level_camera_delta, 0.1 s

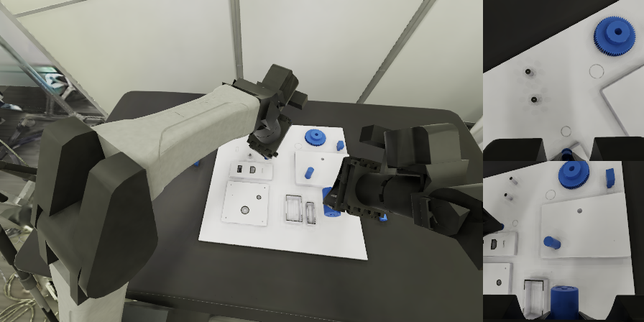R 179 426 155, -19 83 53, 95 30 -12, 29. L 47 459 306, 26 89 37, 82 0 -57, 10. Camera 512, -4 84 53, 100 4 0

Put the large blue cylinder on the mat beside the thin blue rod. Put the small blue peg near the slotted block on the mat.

R528504484499498492489 L462481490504492498490
